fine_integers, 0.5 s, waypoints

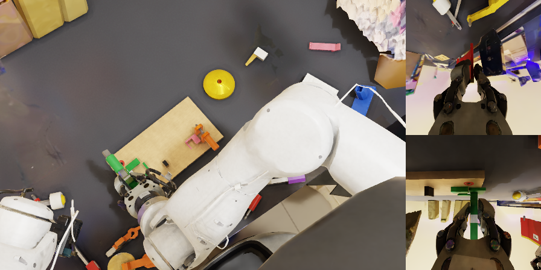R 432 88 50, 71 8 -70, -11 99 0, 17. L 466 321 176, 38 32 -87, -64 77 0, 6. Camera 208 46 1001, 22 -15 -96, -56 -83 0
43153,8791,5043,-1279,23445,557,1702,46611,32144,17648,-9038,24797,2373,609

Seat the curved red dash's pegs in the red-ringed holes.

43280,7728,5030,-1289,23452,529,0,46596,32164,17657,-9043,24799,2385,0
